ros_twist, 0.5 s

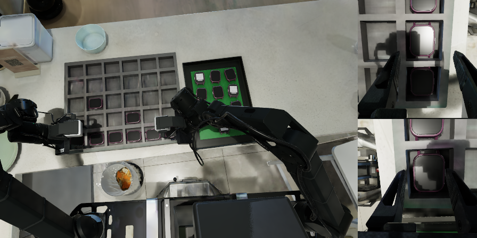R 284 69 53, -2 49 -87, 100 3 -1, 46. L 270 365 91, 3 -50 -86, -100 -6 0, 59. Camera 134 56 799, 25 -1 -97, -6 -100 0

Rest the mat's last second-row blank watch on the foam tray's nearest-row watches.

right_twist: {linear: {x: 0.065, y: -0.207, z: 0.071}, angular: {x: 0.00, y: 0.01, z: -1.19}}
right_gripper: {position: 0.056}
left_twist: {linear: {x: 0.000, y: 0.000, z: 0.000}, angular: {x: 0.00, y: 0.00, z: 0.00}}
left_gripper: {position: 0.060}
